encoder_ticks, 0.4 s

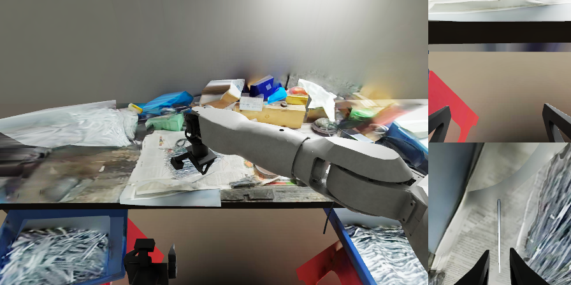R joints -77 -4 90 53 8 -14 82, 691 122 40, -1 0 -100, 82 57 -1, 19. L joints -31 3 2 -125 3 27 0, 443 243 -28, 92 1 -39, 0 -100 0, 89. Torso joints -555. Base. Camera 159 61 605, 77 2 -63, 2 -100 -2
1169,2001,3069,2647,2136,1885,2980,19,1695,2079,2075,623,2084,2359,2051,89,-555,0,0,2048

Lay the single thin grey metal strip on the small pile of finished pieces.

1170,2001,3071,2646,2138,1886,2969,21,1695,2079,2075,623,2084,2359,2051,89,-555,0,0,2048
